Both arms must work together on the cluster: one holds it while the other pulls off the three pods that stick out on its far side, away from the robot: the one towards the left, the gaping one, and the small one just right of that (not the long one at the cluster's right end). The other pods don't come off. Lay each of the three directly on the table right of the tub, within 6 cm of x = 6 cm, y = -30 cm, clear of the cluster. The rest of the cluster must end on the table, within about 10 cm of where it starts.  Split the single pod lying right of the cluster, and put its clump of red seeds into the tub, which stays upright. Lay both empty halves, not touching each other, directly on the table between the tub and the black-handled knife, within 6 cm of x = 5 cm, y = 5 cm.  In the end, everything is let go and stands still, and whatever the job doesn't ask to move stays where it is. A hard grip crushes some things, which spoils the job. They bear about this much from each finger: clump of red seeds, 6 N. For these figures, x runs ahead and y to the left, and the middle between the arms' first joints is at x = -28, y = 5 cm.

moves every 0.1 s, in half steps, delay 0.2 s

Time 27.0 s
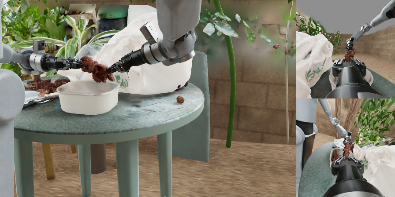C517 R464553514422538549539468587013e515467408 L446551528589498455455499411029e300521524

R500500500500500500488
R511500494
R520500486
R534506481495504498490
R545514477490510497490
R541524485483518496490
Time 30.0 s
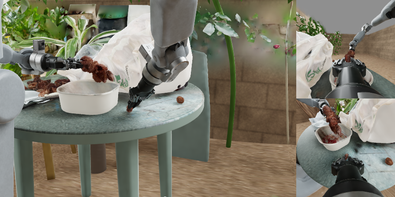C517 R484586507457574553578500563013e514466406 L446551528589498455455499411029e300521524

hold
R501502502499502498540
R501502502499502498540
R497500499500500500534
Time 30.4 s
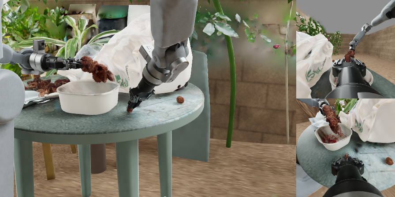C517 R484586507458574553578499562020e514466406 L446551528589498455455499411029e300521524

R500500500500500500515
R502502499
hold
hold
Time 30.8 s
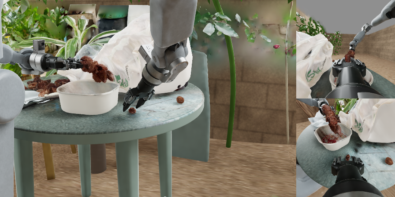C517 R484586507458574553578500562054e514465406 L446551528589498455455499411029e300521524

hold
R503484497
R505468492
R509442490500498500500
R506424493500496500500
R489406506502488499500
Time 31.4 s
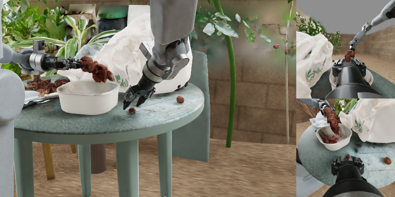C517 R484581505457574551577501563054e513462403 L446551528589498455455499411029e300521524

R471398515502480499500
R464394524503478501500
R464394524503478501500
R462396523502476499500
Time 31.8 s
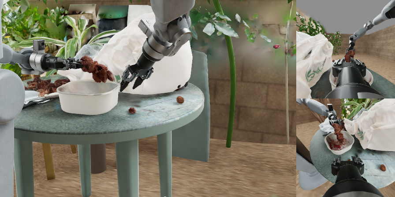C517 R480562506451574545569502572054e511458398 L446551528589498455455499411029e300521524

R460398524502476499500
R447438530504482500500
R441480531504488500500
R439498520500490500500
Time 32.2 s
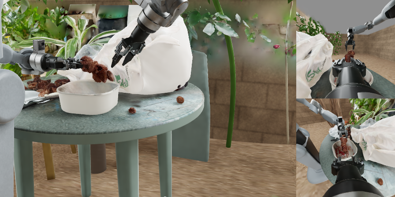C517 R471545511444574538557501582054e512459398 L446551528589498455455499411029e300521524

R465496515
R475504514
R480516514
R476518509
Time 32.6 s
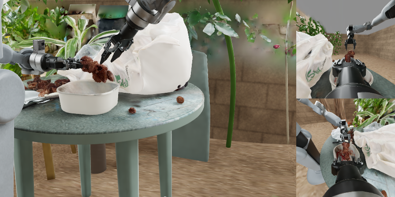C517 R463545514443574536554501584054e513462403 L446551528589498455455499411029e300521524

R481514505
R489508504500498500500
R491508503
R493510503
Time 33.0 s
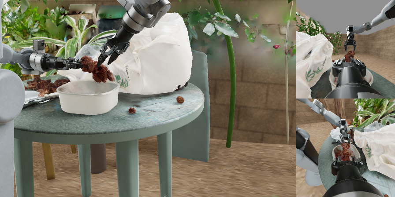C517 R459548516443574535553501585054e514464405 L446551528589498455455499411029e300521524

R493510505
R493510505
R495510504
R497510503
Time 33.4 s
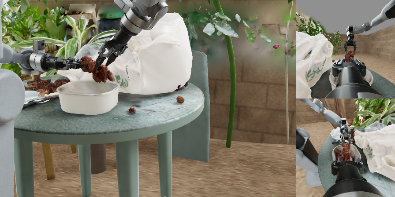C517 R458550517442574535553501585054e515465407 L446551528589498455455499411029e300521524

R499504503
hold
hold
hold
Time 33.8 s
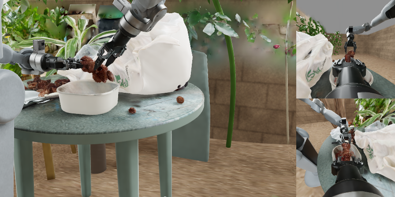C517 R457551517442574535553501585054e515466408 L446551528589498455455499411029e300521524

R500500500500500500460
R500500500500500500460
R500500500500500500460
R500500500498500501469
R500500500498500501469
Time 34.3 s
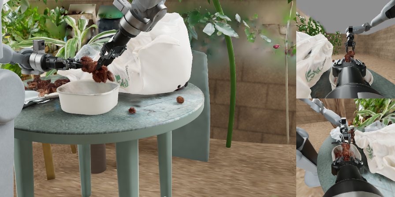C517 R457551517443574535553501585033e515466408 L446551528589498455455499411029e300521524

R500500500500500500469
hold
R510496492
R519492487
R534488481
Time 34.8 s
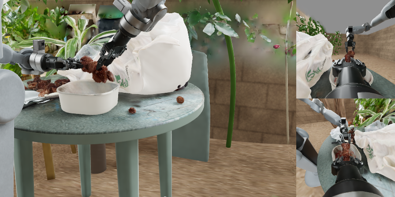C517 R457551517442574535552501585033e515465407 L446551527589498455455499411029e300521524

R544486481502504499490
R557484476502512499490
R566486471499518498490
R556492473499516498490
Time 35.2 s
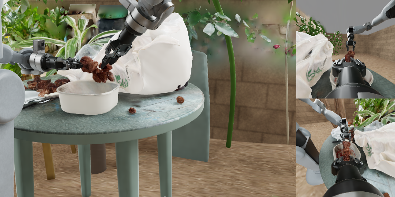C517 R465548512443574537555501583033e513461401 L446551528589498455455499411029e300521524

R539518473502516499490
R532546467502516499490
R527558458498516501490
R526558460497516499490
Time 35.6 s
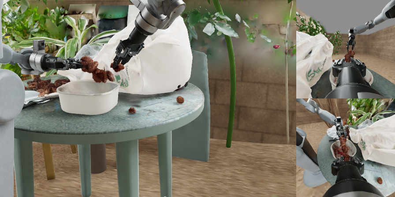C517 R474551507449574544565500576033e510456394 L445551528589498455455499411029e300521524

R525562463497516499490
R523564464498516501490
R514538475498510501490e500486506
R514540480500508500490e505492513
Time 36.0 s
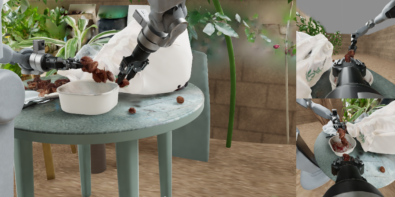C517 R479563500454574549573500569033e509453393 L446551528589498455455499411029e300521524

R515556484502510499490
R512568474497510499490
R506544483
R502534493
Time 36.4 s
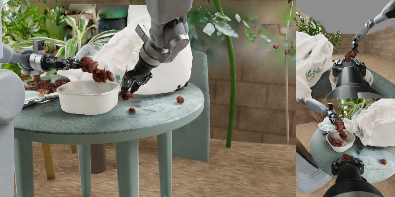C517 R482573496458574552577499563033e510453395 L446551528589498455455499411029e300521524

R501534502
R497536499
R500528500
R500524500
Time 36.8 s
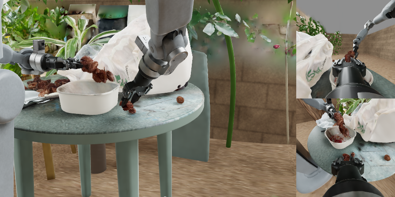C517 R482580495458574552578499563033e511456398 L446551528589498455455499411029e300521524

R500518500
R500516500
R500514500
R500514500
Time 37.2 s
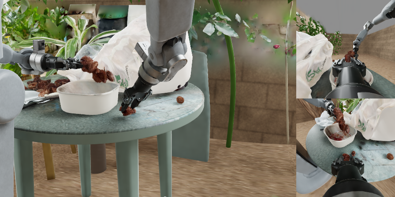C517 R482584495458574552578500563033e512458400 L446551528589498455455499411029e300521524

R500514500
R500512500
R500506500
hold
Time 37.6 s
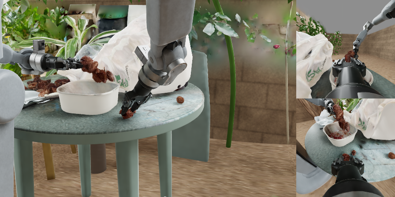C517 R481586495458574552578500563033e513459401 L446551528589498455455499411029e300521524

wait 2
R501502502500502500523
R501502502500502500523
R498500501500500500518
R498500501500500500505
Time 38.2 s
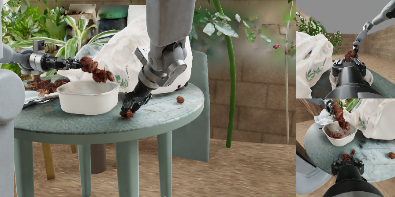C517 R482587495458574552578499563049e513460401 L446551528589498455455499411029e300521524

hold
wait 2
R502484495
R505468492
R512442493
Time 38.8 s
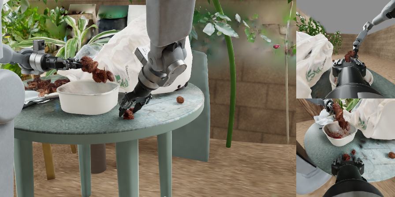C517 R481586494458574552578500563054e512458400 L446551528589498455455499411029e300521524

R509424497501498497500
R495408515502490495500
R481400530504484492500
R475394541505482492500
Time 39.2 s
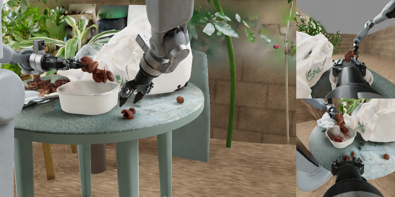C517 R482573493458576550576500565054e509452394 L446551528589498455455499411029e300521524

R474394540503484490500
R473396542505484490500e489480489
R471394543505482490500e494486496
R455412540503482490500
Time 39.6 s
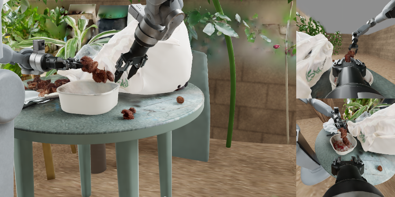C517 R477552501457577546567494574054e507449390 L446551528589498455455499411029e300521524

R442422550504484492500
R429454546502488495500
R431476543505492496500
R432490534504492499500
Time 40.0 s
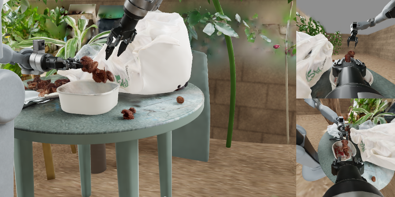C517 R466538510457580542560490580054e508452393 L446551528589498455455499411029e300521524

R433496533502494499500
R437502532501496497500
R442502528
R462498518
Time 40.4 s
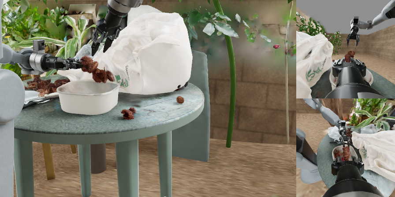C517 R453538516457580541557489581054e512460401 L446551528589498455455499411029e300521524

R476508515
R483516517
R481520513500498500500
R487518511
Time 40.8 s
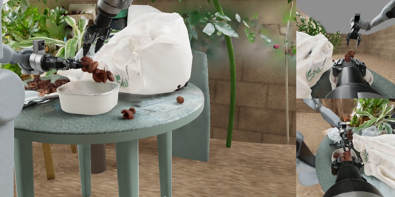C517 R447540520457580541556488582054e515466407 L446551528589498455455499411029e300521524

R494512507
R495510504
R498510505
R496512506
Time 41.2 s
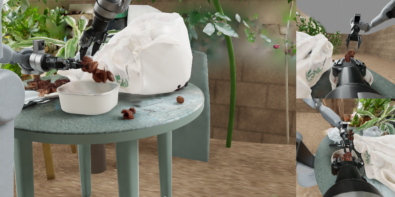C517 R445542521457580541555488582054e515469410 L446551528589498455455499411029e300521524

R498512507
R498510505
R500510504
R499506503
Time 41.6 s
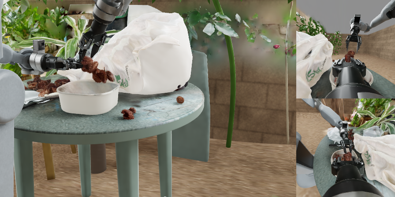C517 R444544522456580541555488582054e516471412 L446551528589498455455499411029e300521524

hold
hold
hold
R503500501500500500460
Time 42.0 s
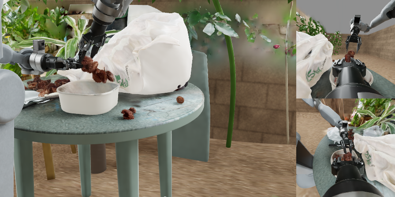C517 R443545523456580541555488582054e516472412 L446551528589498455455499411029e300521524

R503500501500500500460
R502500499500500500460
R499500498500500500474
R500500500500500500473
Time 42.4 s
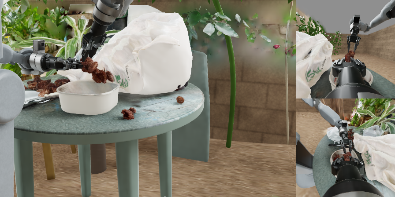C517 R444545523457580541556488582028e516471412 L445551527589499455455499411029e300521524

R499500498500500500473
hold
R500488496
R504478492
R514468486
R528464483 L497504503
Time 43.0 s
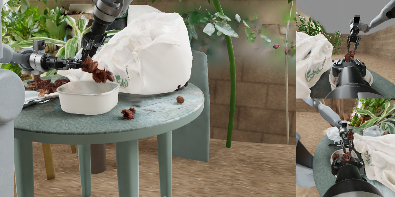C517 R444543522456580541555488582028e515470410 L446551527589498455455499411029e300521524

R549478482501504502490 L501502497491498505490
R565496480501506504490 L505502496480496510490
R571508478498508501490 L506500493478496508490
R570510476498508501490 L505500492479498508490
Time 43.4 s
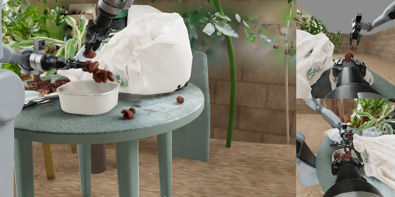C517 R451539518455579542556489582028e513463403 L446551529590498457457491410029e300521524

R568508477499508503490 L506498493479498508490
R576512474499510503490 L508496493479496508490
R551508483500506500490 L505498492487498505490
R549520482498508501490 L504498492486498503490
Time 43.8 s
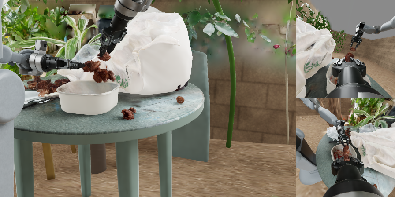C517 R464540513455578544560490579028e510455396 L447552528592498461461475411029e299522523

R552528480500508504490 L505498496481498507490
R567538475497512503490 L506500493478498508490
R545524483498508501490 L504498494487498505490
R537532486499508503490e500484504 L505500492487498505490
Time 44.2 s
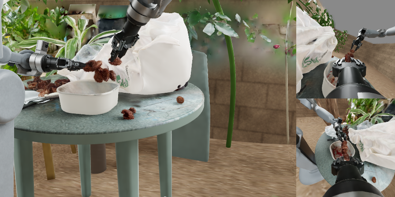C517 R474545509456577546565492576028e509450393 L448551528593497463465462415029e299522522

R539546485500510504490e503488509 L505498492481498507490
R551560477498512505490 L506498493479498508490
R532538484499508503490 L504496494486498503490e500512487
R533540486497508503490 L504498494486498503490e499514485
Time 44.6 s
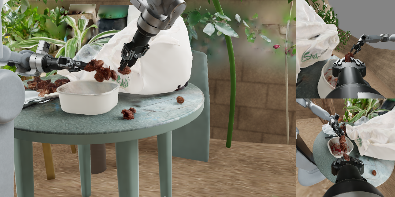C517 R482553506456576548569494572028e509449394 L449552528594498465469450419029e299523520

R537548486500510504490 L507500491481498507490
R548562480498512505490 L508496493479496508490
R529540485497508503490 L506494493487498505490
R526542490499508503490 L504498492487500505490
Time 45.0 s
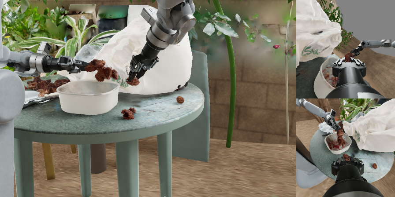C517 R489562502457575550574497568028e510450396 L451552528595498469474439425029e298525519

R526554490501508504490 L505498496481498507490
R530566483499508503490 L506498493479496508490
R522544490499506503490 L505496492486498503490
R510536498 L504496492490500502490
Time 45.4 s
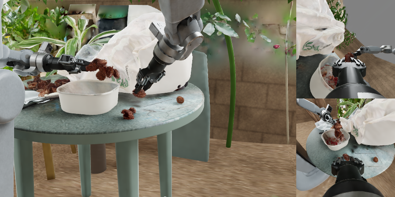C517 R494572500458574552577499564028e511453398 L451552528596499471479429433029e298526518

R503538503 L504498494489498504490
R500538500 L504498494489498504490
R502530499 L503496490490500502490
R503524501 L502498495494500502490
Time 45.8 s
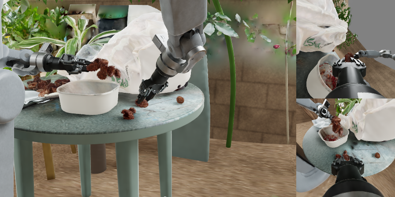C517 R494579499458574553578500563028e513458401 L452552527596500472482423438029e298526516

R501520502 L502498495494500502490
R501516502 L502496495
R502514499 L502496495496500500490
R502514499 L502498493
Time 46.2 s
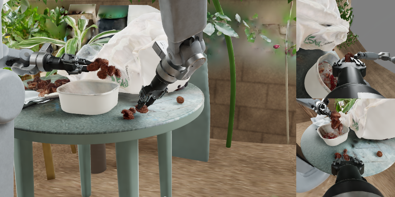C517 R494583500458574553578500563028e513460402 L452552527596500473484421441029e298527516

R503514501 L502498493496500501490
R501514502 L502498495
R501508502 L502494495
L501498497
